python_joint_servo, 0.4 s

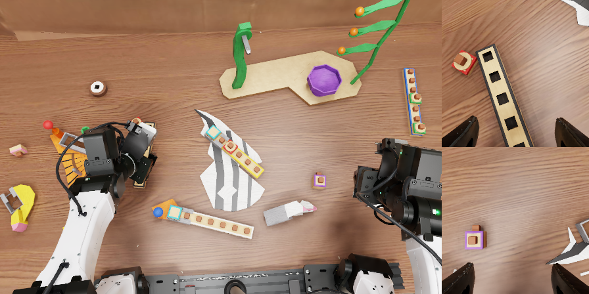R joints -11 49 45 -58 -3 -1, 212 -295 175, 48 -9 -87, -18 -98 0, 57. L joints 4 75 38 -16 14 32, 329 229 109, 58 -21 -79, -50 -85 -14, 57. Camera 44 46 888, 34 -2 -94, -6 -100 0
right.servo_j([-0.196, 0.864, 0.781, -1.019, -0.051, -0.024])
right.gripper.move(0.057)
left.servo_j([0.065, 1.306, 0.655, -0.278, 0.240, 0.555])
left.gripper.move(0.057)

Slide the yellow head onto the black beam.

left.servo_j([0.059, 1.387, 0.572, 0.009, 0.153, 0.187])
